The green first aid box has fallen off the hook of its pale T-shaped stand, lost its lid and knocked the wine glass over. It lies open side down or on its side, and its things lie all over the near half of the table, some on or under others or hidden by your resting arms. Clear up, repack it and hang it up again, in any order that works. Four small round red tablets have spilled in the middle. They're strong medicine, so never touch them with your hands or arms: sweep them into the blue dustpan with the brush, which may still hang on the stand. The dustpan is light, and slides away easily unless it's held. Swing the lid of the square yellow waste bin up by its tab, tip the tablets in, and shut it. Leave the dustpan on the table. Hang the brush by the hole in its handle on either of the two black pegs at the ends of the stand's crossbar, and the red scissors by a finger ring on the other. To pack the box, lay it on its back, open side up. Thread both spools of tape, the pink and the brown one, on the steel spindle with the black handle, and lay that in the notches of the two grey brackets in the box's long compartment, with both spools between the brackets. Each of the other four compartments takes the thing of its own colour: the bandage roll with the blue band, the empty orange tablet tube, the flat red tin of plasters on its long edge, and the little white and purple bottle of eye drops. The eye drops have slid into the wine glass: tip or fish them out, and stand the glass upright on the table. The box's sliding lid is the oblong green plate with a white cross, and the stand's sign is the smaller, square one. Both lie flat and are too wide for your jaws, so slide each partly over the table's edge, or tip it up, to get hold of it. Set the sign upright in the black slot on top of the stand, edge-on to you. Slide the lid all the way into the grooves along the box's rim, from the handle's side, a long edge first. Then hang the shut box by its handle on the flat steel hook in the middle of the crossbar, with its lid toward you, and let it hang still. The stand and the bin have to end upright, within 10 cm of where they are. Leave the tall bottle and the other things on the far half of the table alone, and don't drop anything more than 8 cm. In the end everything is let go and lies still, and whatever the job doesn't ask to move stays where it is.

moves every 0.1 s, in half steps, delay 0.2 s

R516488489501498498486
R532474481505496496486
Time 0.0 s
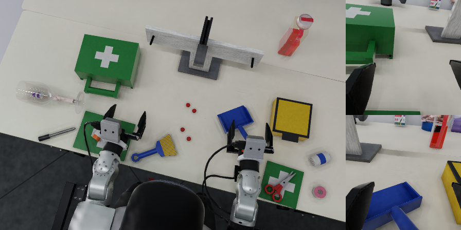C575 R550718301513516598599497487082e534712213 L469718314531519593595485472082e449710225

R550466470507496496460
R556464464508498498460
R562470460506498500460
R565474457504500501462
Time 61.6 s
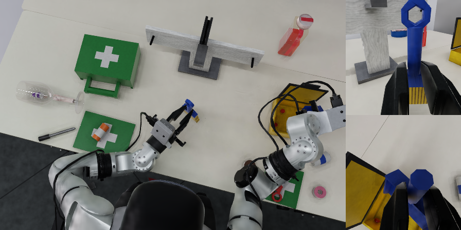C575 R594705301558575532524522405014e546691260 L507706316561499579579498439013e436696270

R513504494520498536490 L408486602477456515490
R513502494520496536490e530466502 L407482599477458513490e488466516
R506500498515496525490e518474503 L413484584478462510490e491472511
R499504502508496512490 L422484572481468507490
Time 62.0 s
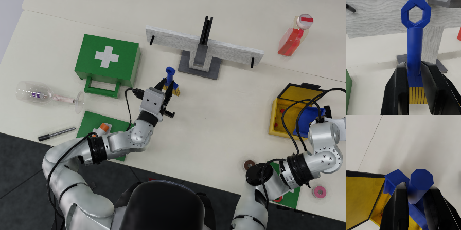C575 R597706299542581540518536409014e550687260 L493704333538516591592500462013e434689274

L450486545489480505490
L473490524495490504490
L490492509
L494490508
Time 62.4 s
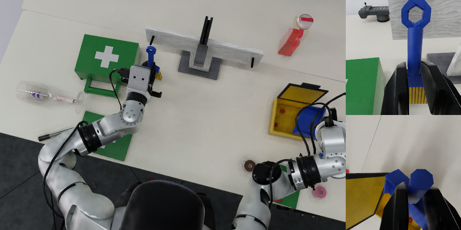C575 R597707299537582543517540410014e552685260 L484704341525526593596501474013e433686276

L494490508
L494490508
L495492505
L497494505
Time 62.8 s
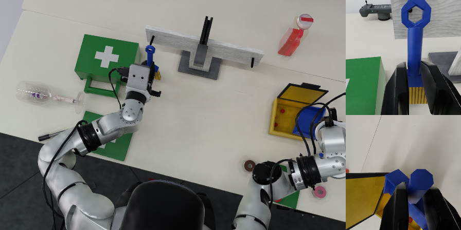C575 R597707299537582543518540410014e552685260 L483703342524526593597501474013e433686276

L499496502
hold
hold
hold
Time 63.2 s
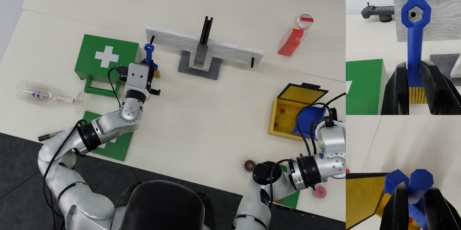C575 R597706299537582544518540410014e552685260 L483703342524526594597501475013e434686276

L503504512501500498490
L506508521503498497490
L503508520
L504506515
L506508515
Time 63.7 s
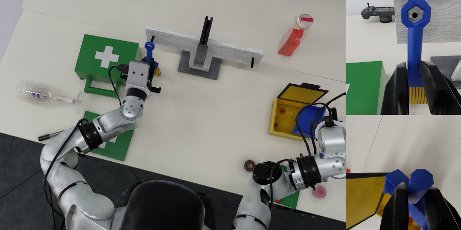C575 R597706299537582544518540410014e552685260 L483703345523524594597500476013e435686277

L509510516
L506508513
L505510511
L507510510
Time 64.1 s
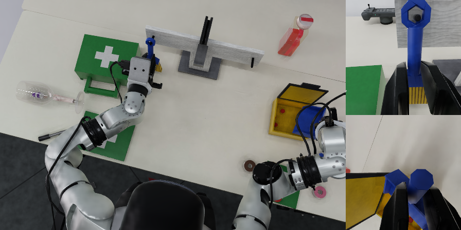C575 R597706299537582544518540410014e552685260 L484704348523524594597501476013e437687278

L508512512
L505508509
L503506503
L504504499
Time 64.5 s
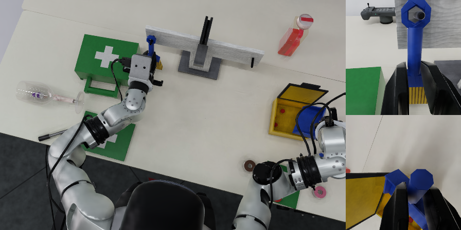C575 R597706299537582544518540410014e552685260 L484705350523524594597500477013e438688278

L506502498
L506504498
L504502499
L503502497
hold
